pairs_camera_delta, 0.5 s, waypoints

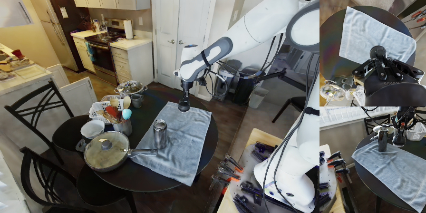R 165 -34 910, 4 78 63, -5 63 -78, 20. Camera 824, -2 -77 -63

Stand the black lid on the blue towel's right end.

position x=+139 y=+17 z=+165 rotation rx=+0.6 ry=+4.5 rz=+5.0 grip=-20
